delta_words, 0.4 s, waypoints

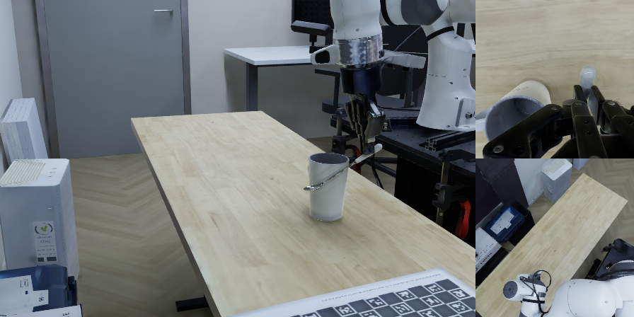R 254 297 1064, 16 99 3, 22 -1 -98, 11. Camera 466, 0 29 96, 100 0 0

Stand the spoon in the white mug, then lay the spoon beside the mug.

R right 15 down 99 near 6 tipnear 6 ccw 6 tipleft 22 close 10
